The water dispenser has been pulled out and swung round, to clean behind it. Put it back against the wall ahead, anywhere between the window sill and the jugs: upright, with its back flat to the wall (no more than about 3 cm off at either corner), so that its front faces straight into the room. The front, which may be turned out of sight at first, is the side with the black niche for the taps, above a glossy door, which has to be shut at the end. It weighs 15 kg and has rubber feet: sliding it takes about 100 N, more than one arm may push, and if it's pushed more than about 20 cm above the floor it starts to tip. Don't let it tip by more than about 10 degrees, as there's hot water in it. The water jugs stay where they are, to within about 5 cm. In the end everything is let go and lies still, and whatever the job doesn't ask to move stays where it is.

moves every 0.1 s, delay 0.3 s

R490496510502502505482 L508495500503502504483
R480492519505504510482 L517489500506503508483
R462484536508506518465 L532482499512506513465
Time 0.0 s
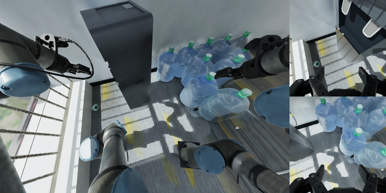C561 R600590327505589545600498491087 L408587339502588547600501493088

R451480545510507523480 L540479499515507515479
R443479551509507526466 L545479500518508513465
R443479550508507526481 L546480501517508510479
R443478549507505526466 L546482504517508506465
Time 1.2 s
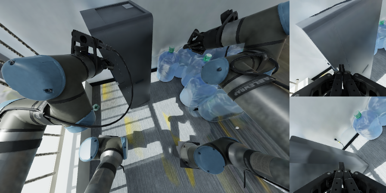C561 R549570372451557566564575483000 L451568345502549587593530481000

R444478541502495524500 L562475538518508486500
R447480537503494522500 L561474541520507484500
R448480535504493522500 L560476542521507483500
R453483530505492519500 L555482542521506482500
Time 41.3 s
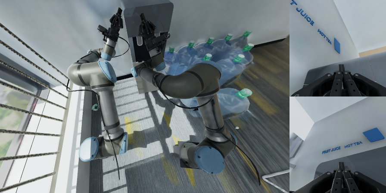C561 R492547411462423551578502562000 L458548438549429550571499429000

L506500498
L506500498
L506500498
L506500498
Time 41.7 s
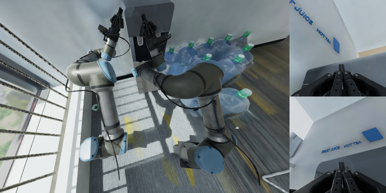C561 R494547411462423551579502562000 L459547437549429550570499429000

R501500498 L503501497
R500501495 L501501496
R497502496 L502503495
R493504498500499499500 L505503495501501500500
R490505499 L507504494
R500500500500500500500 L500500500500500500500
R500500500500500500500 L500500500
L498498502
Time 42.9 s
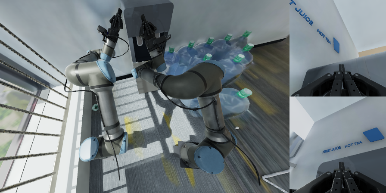C561 R493547409461423551578502562000 L458548437550429550570499429000

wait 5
R497500498 L499501501494502497500
R494500496 L498502502489504495500
R491501494500499500500 L496498503479506489500
R490500493 L495494504474507485500
R490499494 L495491503470508481500
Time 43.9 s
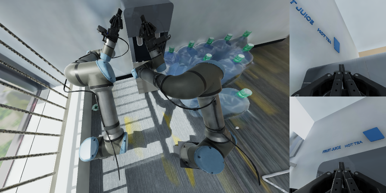C561 R492548409461423551578502562000 L457548437549430552569495428000

R490499494 L497492502471508481500
R491499495500499499500 L498495500471506480500
R491499496 L499497498472505480500
R491499497 L501501494472504479500
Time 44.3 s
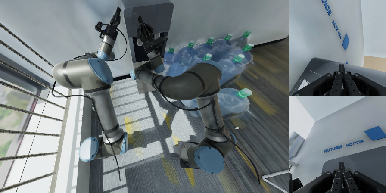C561 R488549407460424551578502563000 L456546438542442569558458430000

R491498496 L501504492472503478500
R490500497 L502509487472502478500
R490501498 L503511485472501478500
R489502499501499500500 L506513481474500480500
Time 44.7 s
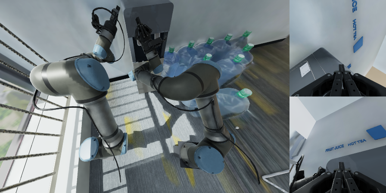C561 R485549406459424551577501564000 L455546437534461585538423449000

R489502500 L508513480476499481500
R489502501 L509509482482499486500
R490502501 L509505485486500489500
R495501500 L506501492493500495500
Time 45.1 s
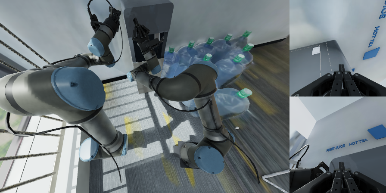C561 R481550405459424550577501564000 L456550431527484595513403480000

R498500500 L503501497497500498500
hold
hold
hold
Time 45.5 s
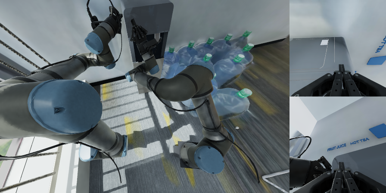C561 R478550406459424550576501565000 L459552426526496597501400496000

R500499500 L502501501
R500499501 L502501501
R500500502 L502500501
R499500503 L502500501
R500500503 L502500501
R500500502 L502500501
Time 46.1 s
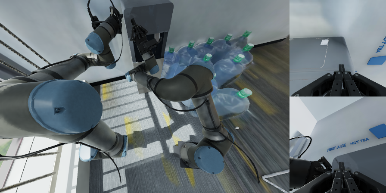C561 R478550406459424549576501565000 L460552426525496597501400496000

R500501502 L502500501
R500500503 L502500501
R500500503 L503501501
R500500500 L500500500
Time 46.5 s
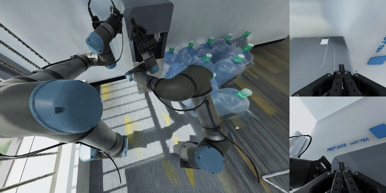C561 R478550407459424549576501565000 L460552427525496597501400496000

R500500500
L499500499
hold
hold
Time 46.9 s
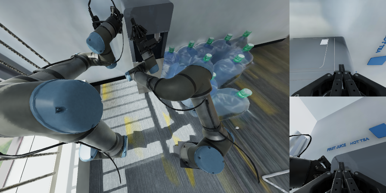C561 R478550407459424550576501565000 L460552427525496597501400496000

R500499501
R500499502
R500499502
R500501503
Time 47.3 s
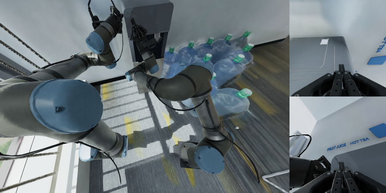C561 R478550407459424550576501565000 L460552427525496597501400496000

R499502503
R499502503
R500502503
R500500500
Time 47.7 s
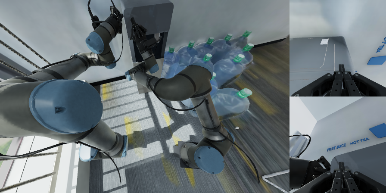C561 R478550408459423549576501565000 L460552427525496597501400496000

hold
R500500499
hold
hold
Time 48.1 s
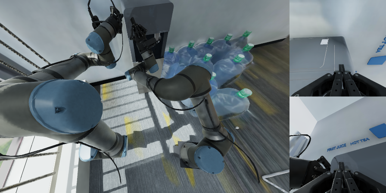C561 R477550408459423549576500565000 L460552427525496597501400496000

hold
hold
R500500500
R500500502
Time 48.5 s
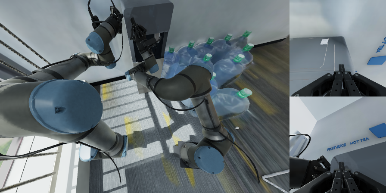C561 R477550408459424550576501565000 L460552427525496597501400496000

R499500503 L500500501
R499499503 L500500502
R499501504 L500499503
R500502505 L500499503
R500502506 L500500504
R500502507 L501500504
R500502507 L502500505
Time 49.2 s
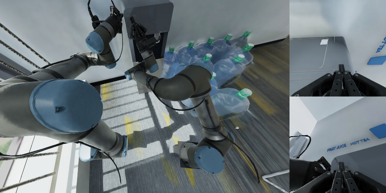C561 R477549408459423549576500565000 L460551427525496597501400496000

R501502507 L503499504499499500500
R502502507 L503499504
R503501508 L504499504
R504501508498500500500 L505498503
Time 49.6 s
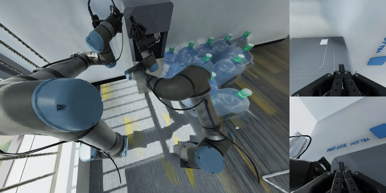C561 R477548409459423549576500565000 L460551428525496597501400496000

R504502508 L506498503
R504502507 L507498503
R504502507 L507498502499501501500
R504502506 L507499502
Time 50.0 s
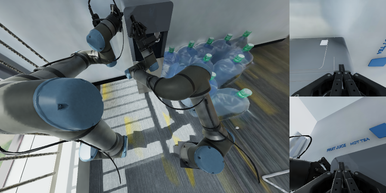C561 R477548410459423549576501565000 L460551430524497597501400497001

R504502505 L507499501
R505502505499501501500 L508499500
R504502505 L508499500
R504502505 L508499500
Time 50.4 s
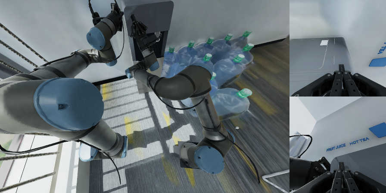C561 R478547411459423549576501565000 L460550431524498597502400498001

R504502505 L508499501
R502502505 L507499501
R501502506 L506499502500502501500
R498502507 L503499504
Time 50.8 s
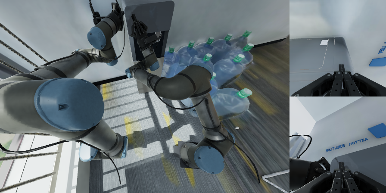C561 R479547411460423549576502565000 L461550431524498597502400498001

R497503508499502500500 L502499505500503501500
R494503509 L500500507500504500500
R491504510 L497500507500504500500
R487504511499502500500 L495500509500504500500
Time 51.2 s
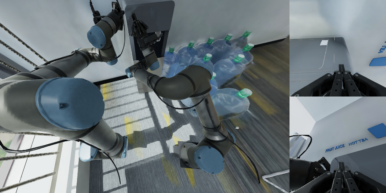C561 R479546412460423550576502565000 L462549432524499597503400498001

R486504511 L494500510500504500500
R486504511499503500500 L494500510500504500500
R486505511 L495500510500504500500
R487505511499502499500 L495501509500503500500
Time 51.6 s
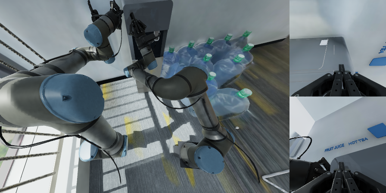C561 R476546414462423550578503563000 L459549435528499596503400498000

R488504511499502499500 L496500509500504500500
R490504511 L497501508500503500500
R492504511499502500500 L499500507500503500500
R494504509 L500500505
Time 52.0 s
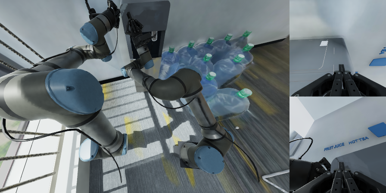C561 R471546417463423551579502561000 L455549438531499595503400498000

R494505508 L501500505500503500500
R496505507499501500500 L502500503
R496505506 L503500503
R496506504 L502501500
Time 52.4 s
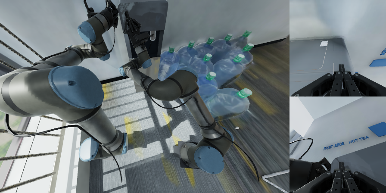C561 R468546419464423552580503560000 L453549441533499594503400498000

R496506502499501499500 L502502498
R494507500 L499504495501502499500
R494508498499501498500 L498504493
R494507499 L499504493
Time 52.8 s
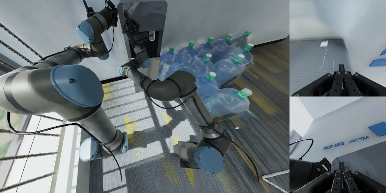C561 R467546419464422552580503560000 L452549442534499594502400498000

R496507499 L500503494501501499500
R496506500500501499500 L501503495
R497506500 L501503495
R497506500 L500503497
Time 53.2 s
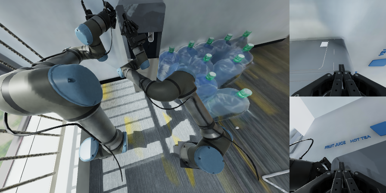C561 R464548418463423552580501560000 L450551440534497594501400497000

R496506499 L498501497
R498505499 L497500498
R499503499 L495500499
R500502497 L496500500
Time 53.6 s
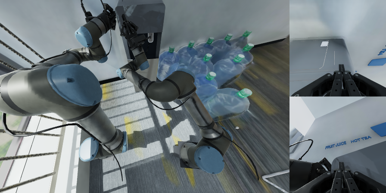C561 R463548416463423551581501559000 L449552439535496594501400496000

R500500495 L495500500
R501500494 L495500500
R501499494 L494500499
R501500496 L496500499
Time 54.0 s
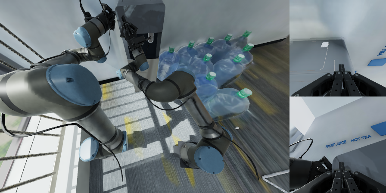C561 R463550416463423552581501559000 L448552438535496594501400496000

R500499498
hold
hold
R500500501 L501499500
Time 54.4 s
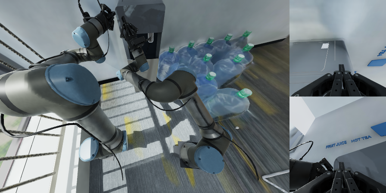C561 R463550414463423552581501559000 L446552438535496594501400496000

R500500502 L502500500
R500500502 L503500500
R500502503 L503500500
R500502504 L503500501
R500503504 L503500501
R500503504 L503500501
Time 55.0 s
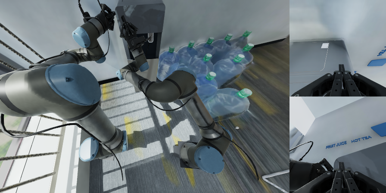C561 R463549414463423552581501559000 L446552438535496594501400496000

R500503504 L503500501
R500502504 L502500501
R500503504 L503500501
R500503504 L503500501
